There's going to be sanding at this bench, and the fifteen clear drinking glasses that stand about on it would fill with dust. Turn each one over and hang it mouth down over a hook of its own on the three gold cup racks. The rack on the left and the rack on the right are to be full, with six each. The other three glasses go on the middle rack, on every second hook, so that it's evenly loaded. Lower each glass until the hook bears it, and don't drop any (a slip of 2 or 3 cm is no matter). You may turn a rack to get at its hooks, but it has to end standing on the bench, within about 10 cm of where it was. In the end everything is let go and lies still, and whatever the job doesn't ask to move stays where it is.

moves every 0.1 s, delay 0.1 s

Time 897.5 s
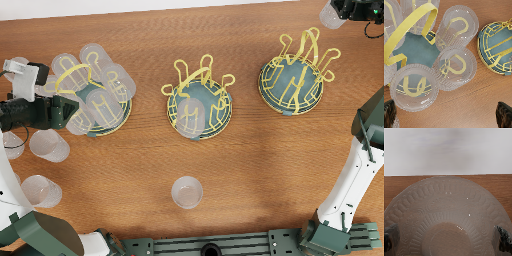C570 R600678410464559572593530522076 L427667330539574554592470474084

R485440488507499508490 L519478501505499493500
R479440482506499511490 L523477500504499490500
R473436478507499513490 L526477499504498488500
R465433471505499516490 L530477499503498486500
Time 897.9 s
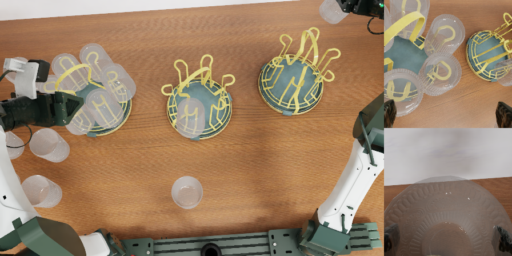C570 R597668406460555573590540519076 L432663330544570556590462478084

R459438468504499518490 L532478497503497484500
R456448467503499520490 L532480497502497483500
R457459466501499520490 L531483497501497483500
R458466465499499521490 L531482497501497482500
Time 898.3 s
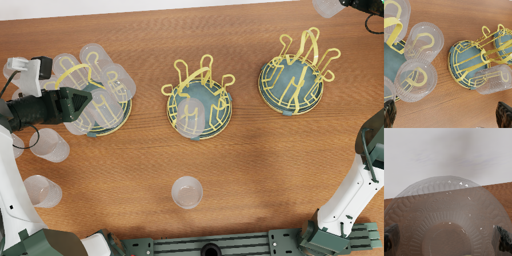C570 R588656400454548575584551518076 L438659330550564559585451481084

R459469464498499521490 L532482497501497482500
R460470464498499520490 L531483496501497482500
R459470463499499520490 L532483495500497482500
R458472462499500521490 L531483495499497481500
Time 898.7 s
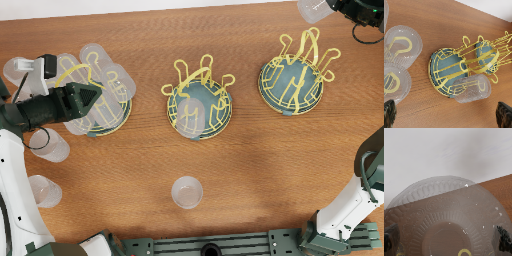C570 R576651391447540575572567515076 L446656331556554562577438485084

R459475462498500520490 L530484494499498481500
R459479462497499521490 L530485494499497481500
R460481462497499521490 L531485494498497481500
R461484462496500520490 L531485493497498481500
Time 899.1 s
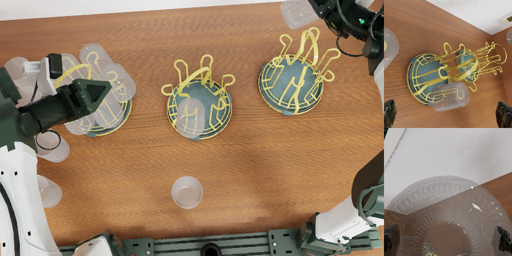C570 R566647383443532576561578513076 L452653331560546565568428487084

R461486462496500520490 L530486492496498480500
R462486463496501520490 L529488493496497481500
R464488464495502520490 L530489492495497480500
R477491474496502514490 L522492492495498485500
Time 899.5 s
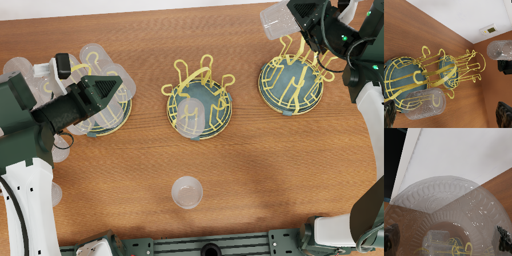C570 R551645371437522574543589511076 L461649332565533569555417488084

R478492475496503514490 L521493492494498485500
R476493474498504514490 L522492495496498486500
R469494468497503516490 L526491495496498484500
R478492475498503513490 L518494495495497488500
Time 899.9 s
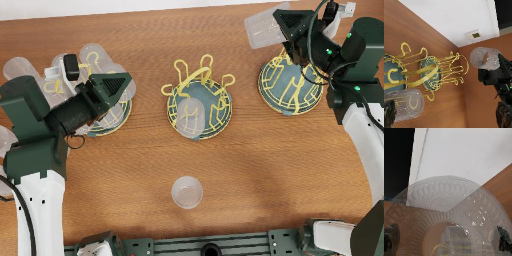C570 R541644364434516574531595507076 L468646332568525569543410490084

R480492477497504513490 L517496496494496487500
R478494477498505513490 L519494499496495487500
R471495472498505514490 L524492499496495485500
R481494479498504511490 L516495498495495489500
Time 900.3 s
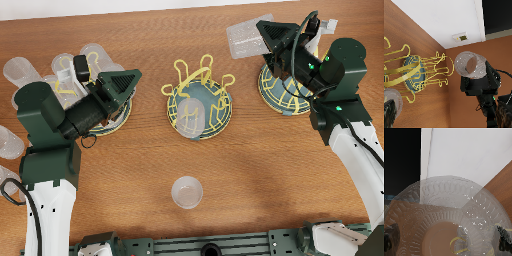C570 R533644358433512574521598504076 L474644332569518570533406492084

R483493482498505511490 L515496501495494488500
R479493482499506512490 L518494504497494487500
R471494478499506513490 L523493504497494485500
R483494484500506510490 L514497503496494489500
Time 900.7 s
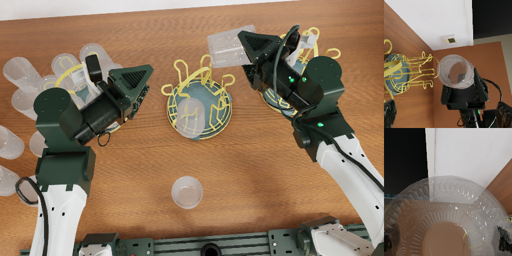C570 R520644351432506573510600500076 L482642333570510571519402494084

R485493491500507508490 L514498508495493489500
R479492494501507507490 L518497514497493488500
R471493494501506507490 L522499517497493486500
R479497498500505505490 L514507515494493489500
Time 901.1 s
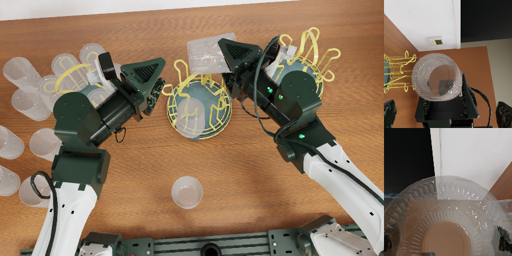C570 R512642347433503574504600500076 L488639335569502573509401494084

R495498504500506503490 L511509517494494493500
R505492505502506503490 L511506517497495496500
R506488503503505503490 L513504517499496497500
R504488501503503503490 L512498515500497498500
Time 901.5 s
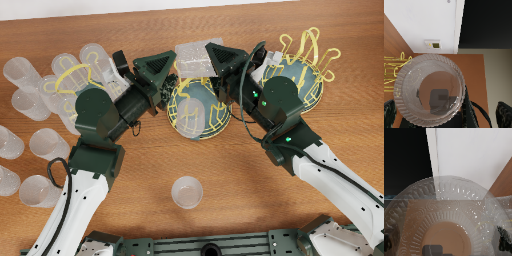C570 R508645347435504576503600497076 L494644341566502575502400502084

R503488500503502503490 L510493512502497498500
R502488500503502502490 L508489511503497498500
R502490499503501502490 L507487509504498498500
R501491499502501502490 L507488508504498499500
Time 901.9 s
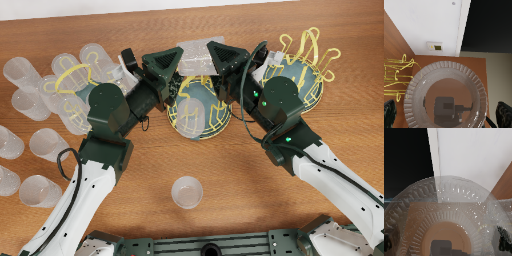C570 R508644348436503577502600498076 L496646344565503576501400503084

R501492499 L508488508504499499500
R501494499 L509488507504499499500
R501494499 L507488506504499499500
R501494499 L505487503503499499500
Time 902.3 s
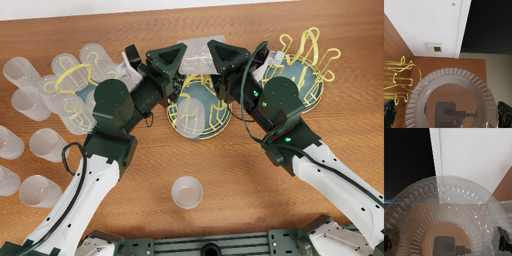C570 R508644348437502578501600498076 L498646346565503576500400503084

R501494499 L503486502504499499500
R500494499 L503486501504499499500
R500495499 L503488501503499499500
R500497499 L503488501503499499500
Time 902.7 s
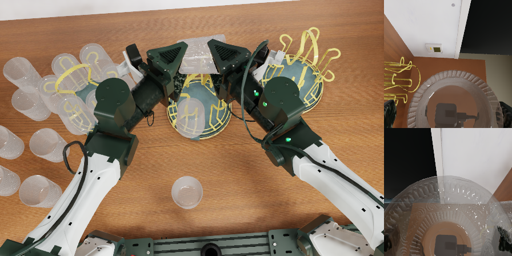C570 R509643348437501578501600499076 L498646346564502577500400503084

L502490501503499499500
L501493501
L500497500
L500499500
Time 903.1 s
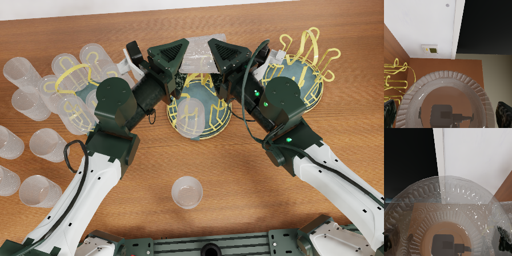C570 R509642347437501578501600499076 L499643347564500577499400500084

hold
hold
L500500500500500500460
L500500500500500500460
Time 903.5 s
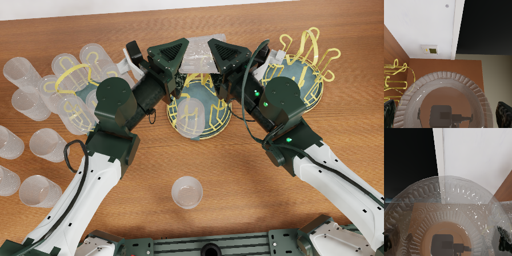C570 R509642347437501578501600499076 L499643347563500577499400501076

L500499500500501500460
L500499500500501500460
L500499500501500500460
hold
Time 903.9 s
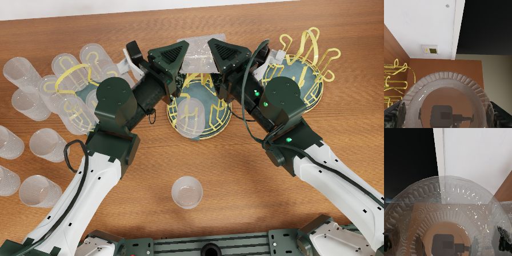C570 R509642347437501578501600499076 L499643347563500577499400501068

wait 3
R500501500500500500517
R500501500500500500517
R500502500500500499515
R500506501 L500498499
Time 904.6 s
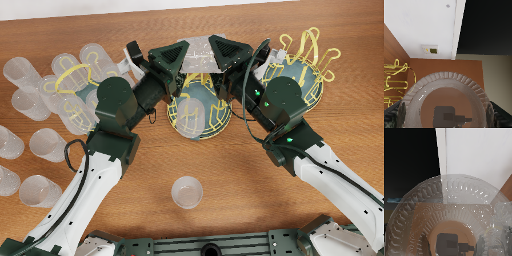C570 R509640347437500578500600500092 L499643347563500577499400501068

R499507501 L500498498
R499507501 L500498499
R503506500 L487498494501501501490
R507505499 L474498490
R511505498 L470491487504504508490
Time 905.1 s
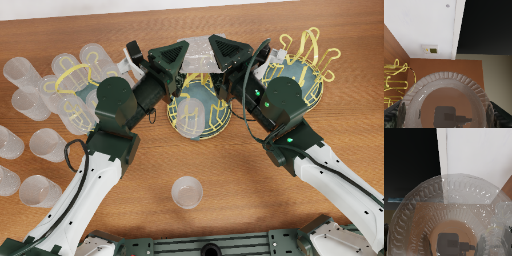C570 R509640347437499578500600500092 L497643347563500577499400500068

R514505496 L473485485507508515490
R519506496 L487478489510512520490
R524506496 L495472494514514522490
R523510494 L502470500517516522490
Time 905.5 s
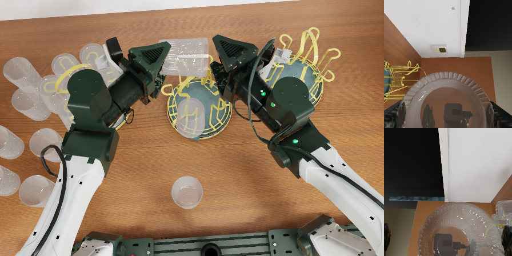C570 R513636346437497578498600503092 L488640345567510573515401499068

R520519494497501497500 L505471507518516522490
R520523494496501497500 L506482512516516523490
R521523493495501497500 L506488514515515523490
R522522492495502497500 L505490515516515523490
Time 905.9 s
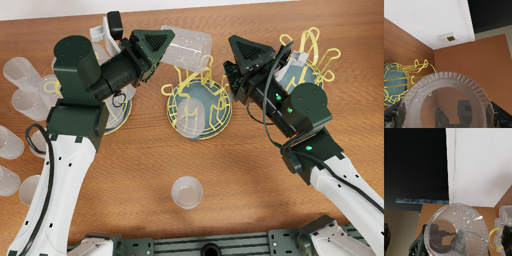C570 R518636344438496579498600504092 L490635349574517565533407487068

R523521491496502497500 L505491516517515522490
R523520491496502497500 L504493516518515522490
R523522492495502497500 L504496516518515522490
R522522491495502497500 L503498515517515521490
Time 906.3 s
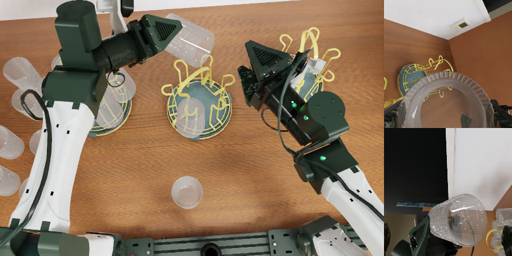C570 R526636341441496581498600504092 L491635355577529558551418473068

R522522491496502497500 L504500515517515521490
R522521491496502498500 L504502514517516521490
R521522491495502498500 L504505514517515521490
R521523491495502497500 L502509513517515521490
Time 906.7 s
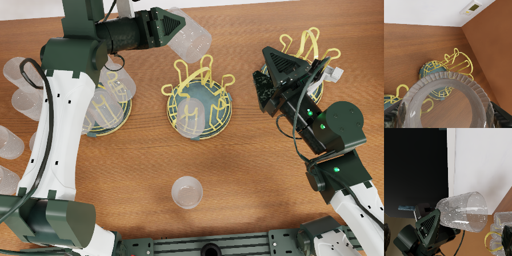C570 R533636338444496583498600504092 L491637360576540551563435457068

R521523492495502498500 L503512512516514522490
R520522492495502498500 L504516509516515522490
R520523492495501498500 L505517508515515522490
R520523492495501498500 L504520506514514522490
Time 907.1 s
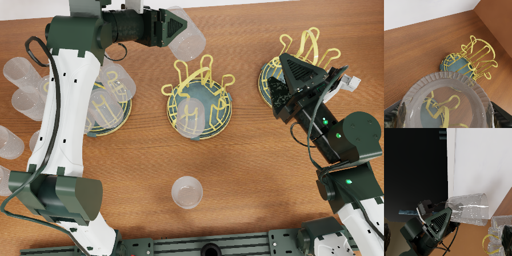C570 R541636334448496585499600505092 L491641365572551547569456442068

R520523492494501498500 L503521506514514521490
R518523491494500498500 L502524504513514522490
R517522492495500498500 L501524502512513521490
R511522494495499498500 L501518501509510515490
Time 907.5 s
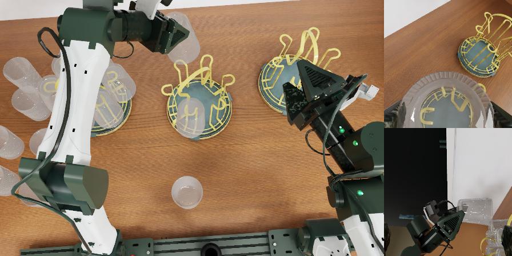C570 R548636331451496587500600505092 L492649367565561545568480429068

R507523497494499498500 L501516499506508511490
R506524498494499499500 L501518498503506508490
R506523499494499499500 L501521498501506507490
R506523500495499499500 L502520496499505505490
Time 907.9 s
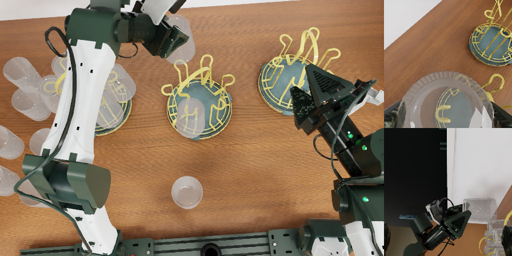C570 R551636329452496587500600505092 L491652368560565546564495423068

R505522501494499499500 L502517496499504504490
R505522501494499499500 L503518496499504503490
R505521500495499499500 L503517496499504503490
R505520500495500499500 L503515495499504503490
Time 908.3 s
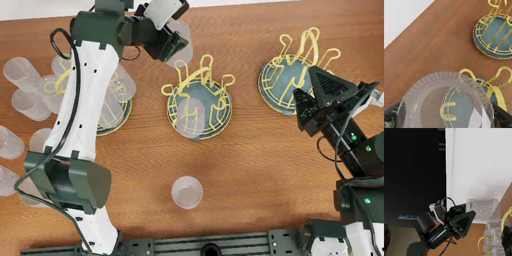C570 R553637329451497587500600504092 L491656368558568546562500422068

R504521501495500499500 L503510495499503502490
R503521502495500499500 L503507495
R503522503494500499500 L503505494
R502522503494500500500 L503505494
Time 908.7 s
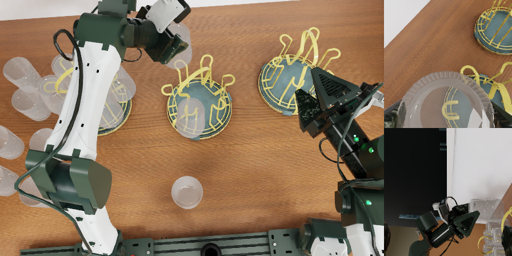C570 R553636328451496587501600505092 L491658368556569546561502421068

R502521503495500500500 L503505494498502499490
R502521503495500500500 L503504494498502499490
R502516503496500500500 L503501495
R501509502 L503498496
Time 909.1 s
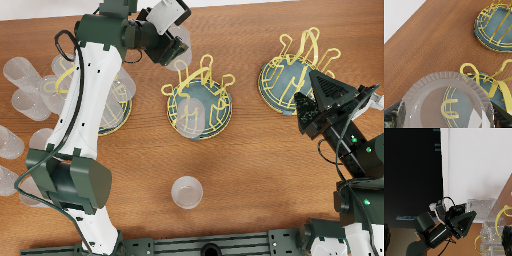C570 R554640328451499587500600501092 L491660368556570544561502420068

R501506501 L503498496
R500504501 L502498496
R500502501 L502497497
L501496498
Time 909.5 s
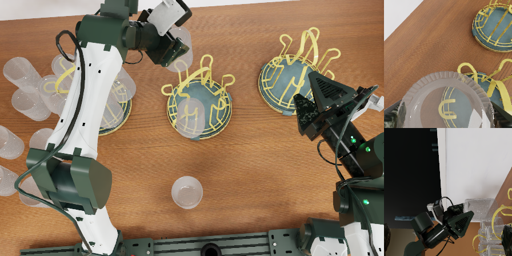C570 R554641328451500587501600500092 L492660367557570543560501420068

L500496498
L500496499
L500496499
L500496499
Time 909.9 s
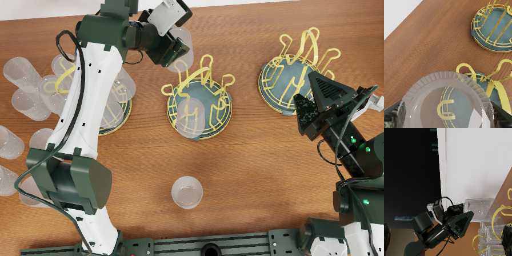C570 R554641328451500587501600500092 L492660367558569543559500420068

L499496499
L500496500
L500496500
L500496500
L500496500
L500497500
L500498500
L500499501
hold
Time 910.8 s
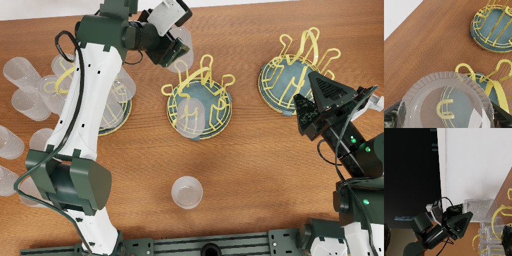C570 R554641328451500587501600500092 L492660367558569543559501420068

hold
L500506500
L500513498
L500520498
L500525497
